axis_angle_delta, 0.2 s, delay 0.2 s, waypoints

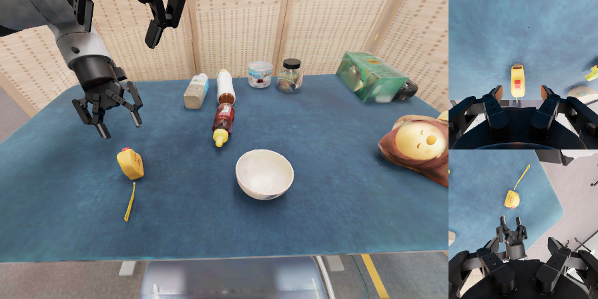R 399 176 292, -6 59 -81, -73 52 44, 85. L 421 282 90, -52 -38 -77, 44 -89 14, 68. Camera 105 -5 357, 69 8 -72, 9 -100 -3

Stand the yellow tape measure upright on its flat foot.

right position: 0.0 0.0 0.0; rotation: -0.16 -0.87 0.47 0.7
left position: -0.8 0.7 1.1; rotation: 0.48 0.86 0.17 1.6; gripper: 6.8
